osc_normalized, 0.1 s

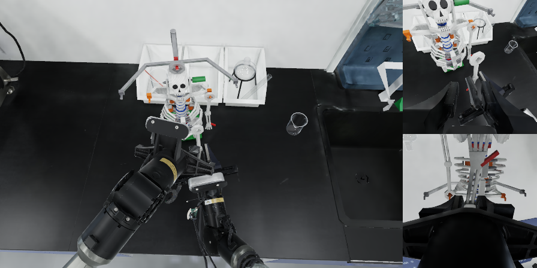R 450 2 226, 96 24 13, -24 97 -1, 17. L 413 33 311, 69 -23 -69, -26 -96 7, 31. Camera 170 -13 839, 47 2 -88, 4 -100 0

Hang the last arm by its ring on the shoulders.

[-0.010, 0.011, -0.002, 0.001, 0.002, 0.003, 1.00, 0.005, 0.003, 0.005, -0.001, 0.000, 0.006, 0.39]
